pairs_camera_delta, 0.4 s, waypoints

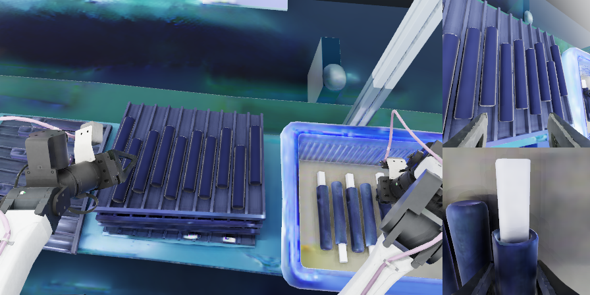R 456 140 1024, -3 38 92, 100 7 0, 31. L -209 31 788, 50 -24 83, 82 -20 -54, 46. Camera 1051, 2 -46 -89

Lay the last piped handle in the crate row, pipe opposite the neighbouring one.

R: position x=+0 y=+8 z=+16 rotation rx=+0.1 ry=+0.1 rz=+0.5 grip=-31 | L: position x=+0 y=-1 z=+0 rotation rx=-0.1 ry=-0.4 rz=+0.0 grip=+1
